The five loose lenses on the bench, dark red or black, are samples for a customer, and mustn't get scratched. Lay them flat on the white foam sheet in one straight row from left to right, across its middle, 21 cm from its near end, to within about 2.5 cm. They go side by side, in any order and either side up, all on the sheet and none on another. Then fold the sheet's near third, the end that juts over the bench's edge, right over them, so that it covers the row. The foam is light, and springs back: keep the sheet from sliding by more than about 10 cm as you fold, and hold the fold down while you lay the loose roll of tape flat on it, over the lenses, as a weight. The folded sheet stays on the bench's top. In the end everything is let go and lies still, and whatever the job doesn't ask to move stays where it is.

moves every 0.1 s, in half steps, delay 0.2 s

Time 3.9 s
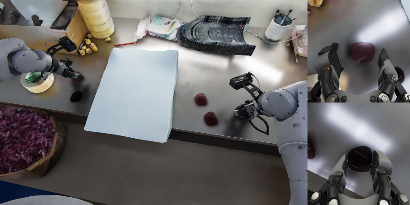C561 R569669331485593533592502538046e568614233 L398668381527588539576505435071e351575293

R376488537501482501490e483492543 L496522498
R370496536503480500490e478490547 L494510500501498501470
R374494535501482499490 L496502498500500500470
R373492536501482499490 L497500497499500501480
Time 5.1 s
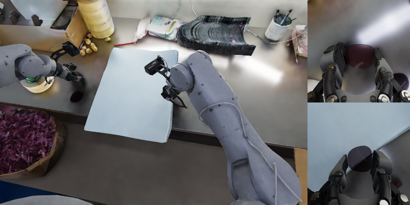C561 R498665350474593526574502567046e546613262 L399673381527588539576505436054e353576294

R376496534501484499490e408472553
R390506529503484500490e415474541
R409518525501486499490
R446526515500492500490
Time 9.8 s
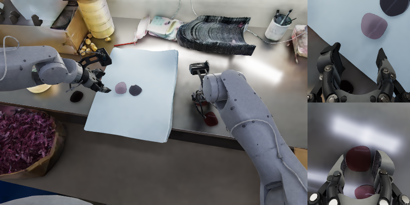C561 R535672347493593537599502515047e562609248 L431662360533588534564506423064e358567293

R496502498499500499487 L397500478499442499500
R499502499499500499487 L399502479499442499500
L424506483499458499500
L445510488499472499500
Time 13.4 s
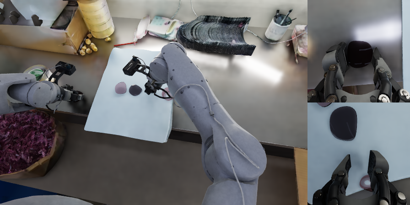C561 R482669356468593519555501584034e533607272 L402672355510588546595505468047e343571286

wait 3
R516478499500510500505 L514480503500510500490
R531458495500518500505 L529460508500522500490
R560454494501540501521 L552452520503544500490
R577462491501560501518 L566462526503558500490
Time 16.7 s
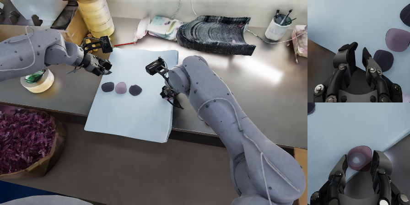C561 R500671353475592529579502561046e548607263 L438665381551583522539500408000e373580301

hold
hold
hold
hold
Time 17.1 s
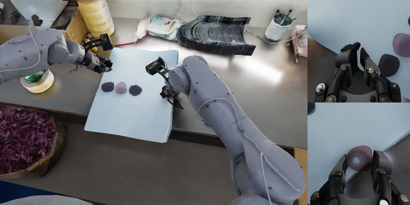C561 R500671353475592529579502561046e547606264 L438665382551583523541500409000e375582302

R487482504500496500490
R474464505500490500490
R439458513501470501490
R414466520501454501490
R412496519500458500490
R422520518500466500490
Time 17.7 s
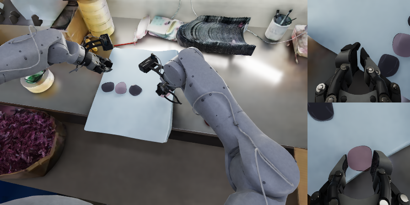C561 R491665355470592524566502575046e542605267 L438665382551583523541500409000e375582302

R452534510500480500490
R476532503
R494520500
R497508500
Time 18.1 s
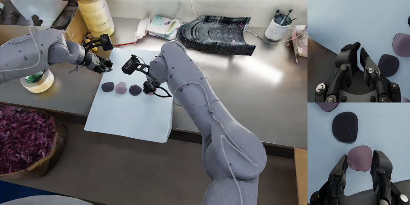C561 R480669357466592519553502585046e532605273 L438666382551583523541500409000e375582302

hold
hold
hold
R499502499500500500514
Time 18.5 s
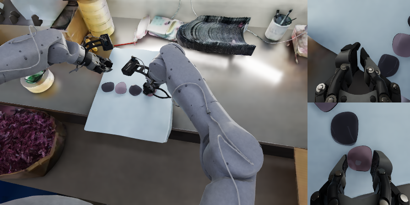C561 R480670357467592519553502585046e532606273 L439665382551583523541500409000e375582302

R500502500500500500511
R514480492500506500509
R527460485500512500500
R560452471500522500500
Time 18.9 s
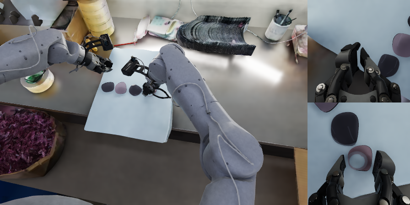C561 R480670356467593519555502584056e535605271 L439665382551583523541500409000e375582302

R588458456501530501500
R611476446503536500500
R615488442501536499500
R615496439500536500500
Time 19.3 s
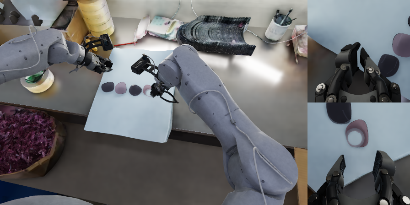C561 R495662349471592526570502571057e548604263 L439665382551583523541500409000e375582302

R615496439499538501500
R614496440499538501505
R614494440500538500505
R610496442500536500500
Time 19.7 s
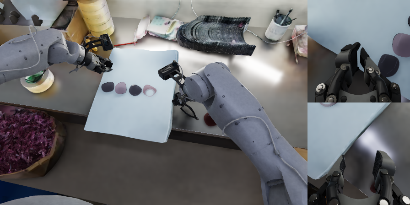C561 R515662339478592531585502553057e562603248 L439665382551583523541500409000e375582302

R605498443500534500500
R582504456500526500500
R561506468501520501500
R529504484501510501500
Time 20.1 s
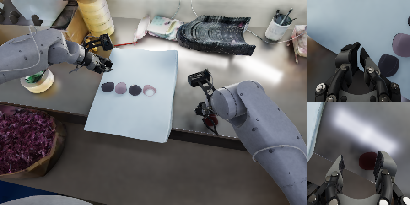C561 R537662327487593536595501530061e571602232 L439665382551583523541500409000e375582302

R510500493
hold
hold
hold
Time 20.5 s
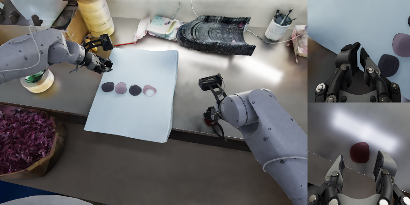C561 R541662325488592537597502526061e573602227 L439665382551583523541500409000e375582302

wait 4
R501520499500498500500
R501538499500496500500
R504550496
R502550496
R500536497
R500524497
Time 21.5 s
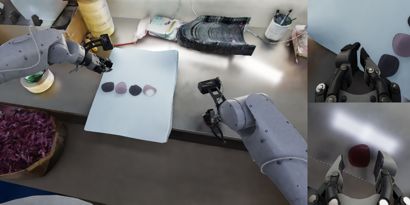C561 R541670325488592537596502527061e573603227 L439665382551583523541500409000e375582302

R501510499499498499472
R500504497499498499472
R500500500499498499481
R500500500500500500487
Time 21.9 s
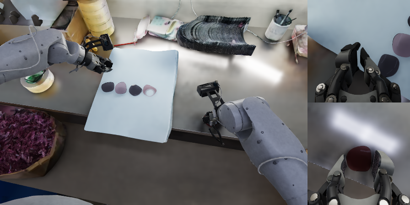C561 R541672325488592537596502528047e573604227 L439665382551583523541500409000e375582302

R500500500500500500487
R501502499500500500487
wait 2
R486478508499492499490
R472456517499486499490
R433450549501470501490
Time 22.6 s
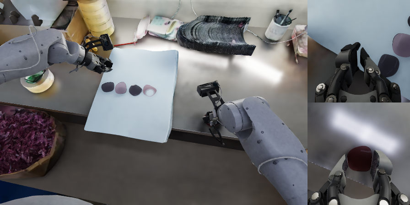C561 R540671325487593535596502530047e572604230 L439665382551583523541500409000e375582302

R406458569503458500490
R387476578503452500490
R384488581501450501490
R384498578500450500490
